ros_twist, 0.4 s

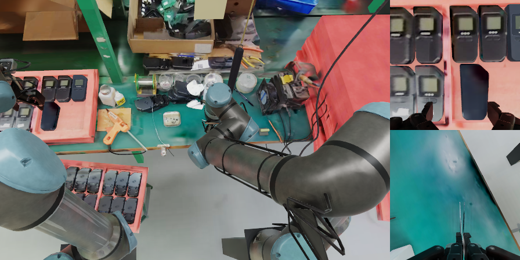R 492 -159 51, 12 -6 -99, -88 45 -14, 5. L 537 503 165, 0 0 -100, -2 -100 0, 80. Camera 69 -2 1035, 37 -8 -92, -8 -100 5

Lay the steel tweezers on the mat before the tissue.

right_twist: {linear: {x: -0.006, y: 0.017, z: -0.007}, angular: {x: 0.00, y: 0.00, z: -0.03}}
right_gripper: {position: 0.000}
left_twist: {linear: {x: 0.000, y: 0.000, z: 0.000}, angular: {x: 0.00, y: 0.00, z: 0.00}}
left_gripper: {position: 0.080}
